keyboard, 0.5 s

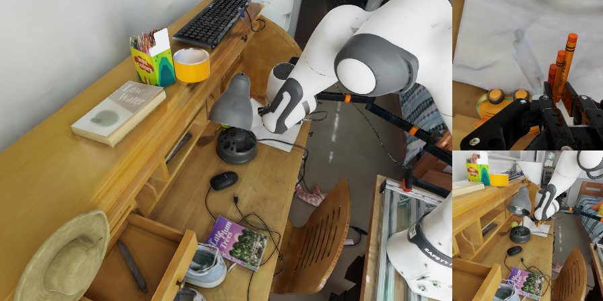R 197 710 839, 6 91 42, -100 7 1, 17. Camera 776, 0 74 68, 100 0 0

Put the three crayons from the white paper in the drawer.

> a10 r10 s57 k1 q1 j1 x16
